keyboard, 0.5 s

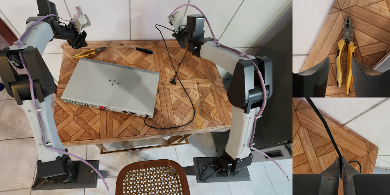R 234 548 642, -13 47 87, 75 -53 40, 3. L -267 574 603, 54 61 58, 56 25 -79, 36. Camera 681, 8 89 46, 100 -9 0

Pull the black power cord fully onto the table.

R> d35 f30 s25 k8 e17 j7 x3 L> x1
